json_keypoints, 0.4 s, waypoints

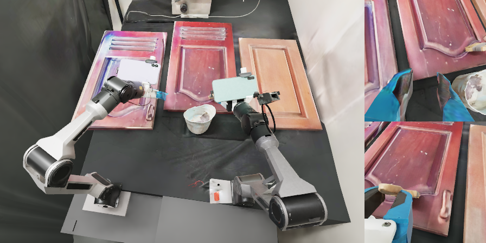R 370 -204 164, 82 11 -56, 13 -99 1, 25. L 373 52 168, 55 -34 -76, -30 -93 20, 29. Camera -160 -35 883, 48 0 -88, -1 -100 -1
{"right": {"points": [271.8, -216.6, 231.8, 367.2, -181.5, 164.1, 373.1, -226.2, 164.4]}, "left": {"points": [307.2, 92.3, 259.7, 366.1, 28.9, 173.0, 380.8, 75.0, 163.3]}}

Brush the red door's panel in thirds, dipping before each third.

{"right": {"points": [291.7, -213.7, 255.1, 388.2, -180.5, 188.6, 393.6, -221.3, 188.9]}, "left": {"points": [307.2, 92.2, 259.6, 366.0, 28.7, 172.8, 380.8, 75.2, 163.1]}}
